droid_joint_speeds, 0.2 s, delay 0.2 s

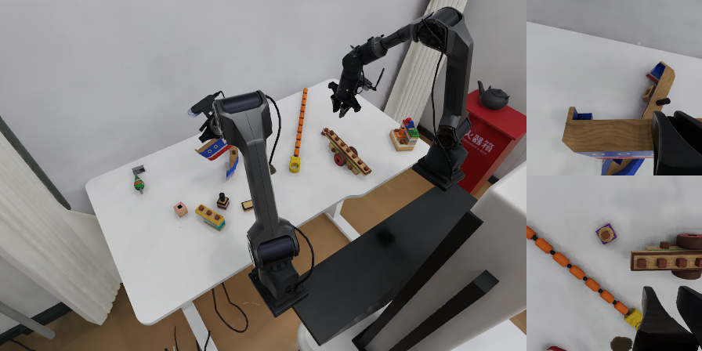R joints 12 110 -62 -3 39 107, 347 -242 180, 9 -2 -100, -99 4 -10, 25. L joints -13 118 -71 24 4 -47, 492 169 201, 62 -16 -76, 5 -97 25, 12. Camera -257 508 932, 53 -37 -77, -57 -82 0

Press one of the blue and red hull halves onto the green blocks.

[0.00, 0.01, 0.00, 0.00, 0.00, 0.00, 0.81, -0.18, 0.10, 0.02, 0.48, -0.36, 0.00, 1.00]
